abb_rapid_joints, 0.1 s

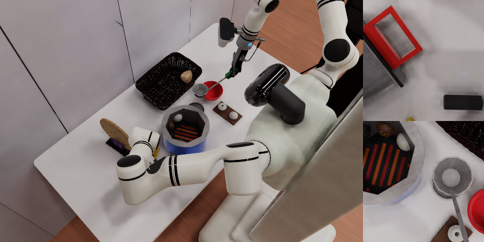R joints 80 46 44 111 -72 77 29, 288 -160 300, 12 11 -99, 64 -77 -1, 18. L joints -48 -66 -20 -89 117 -42 129, 362 273 66, 25 -5 -97, 19 98 -1, 57. Camera -96 540 1202, 36 -39 -85, -74 -68 0
T_ROB_R: MoveAbsJ [80.0,45.8,43.8,110.7,-72.2,76.6,29.4], vmax, fine, tool0;
T_ROB_R: g_MoveTo 18.0;
T_ROB_L: MoveAbsJ [-47.7,-66.5,-20.2,-89.4,116.7,-42.3,129.4], vmax, fine, tool0;
T_ROB_L: g_MoveTo 56.6;

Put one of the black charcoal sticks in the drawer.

T_ROB_R: MoveAbsJ [79.9,45.6,44.0,110.8,-72.5,76.3,29.3], vmax, fine, tool0;
T_ROB_R: g_MoveTo 0.0;
T_ROB_L: MoveAbsJ [-46.2,-67.1,-19.8,-90.1,119.8,-41.8,127.5], vmax, fine, tool0;
T_ROB_L: g_MoveTo 57.7;
